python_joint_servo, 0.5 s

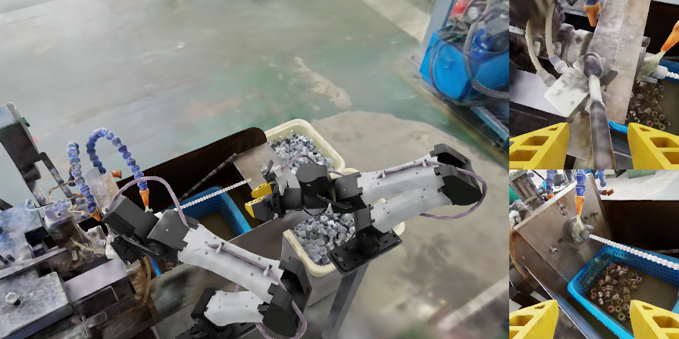R joints 55 50 19 12 6 22, 195 22 196, 62 72 -31, 63 -70 -34, 52. L joints 36 48 55 -58 13 16, 206 333 247, 64 18 -75, 27 -96 0, 43. Camera -367 354 1105, 55 -33 -77, -51 -86 1
right.servo_j([0.964, 0.869, 0.333, 0.215, 0.110, 0.389])
right.gripper.move(0.052)
left.servo_j([0.626, 0.832, 0.968, -1.016, 0.233, 0.273])
left.gripper.move(0.043)

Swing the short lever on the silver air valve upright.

right.gripper.move(0.051)
left.servo_j([0.615, 0.837, 0.977, -1.019, 0.228, 0.273])
left.gripper.move(0.010)
